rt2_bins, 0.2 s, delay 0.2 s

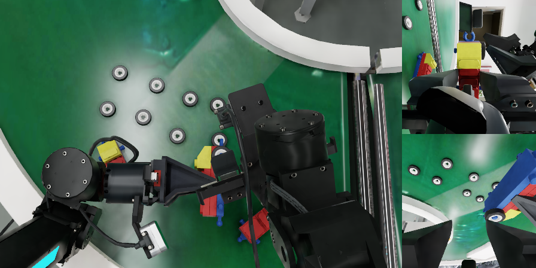R 462 -12 175, 44 29 -85, -55 84 0, 44. L 412 28 135, 21 -98 0, -1 0 100, 31. Camera 328 19 750, 24 6 -97, 24 -97 0

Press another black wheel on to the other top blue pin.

0 136 125 105 128 128 141 118 128 128 128 128 128 128 205
